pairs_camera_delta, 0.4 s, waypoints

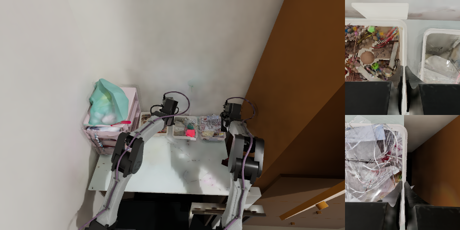R 303 76 1037, 6 -1 100, 100 4 -6, 3. L -29 39 1052, 0 -9 100, 100 1 0, 3. Camera 868, -1 -67 -74

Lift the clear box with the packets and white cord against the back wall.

R: position x=+0 y=-5 z=+12 rotation rx=+0.7 ry=-1.4 rz=-0.7 grip=-3 | L: position x=+2 y=+11 z=+15 rotation rx=-2.8 ry=+1.5 rz=+1.4 grip=-3
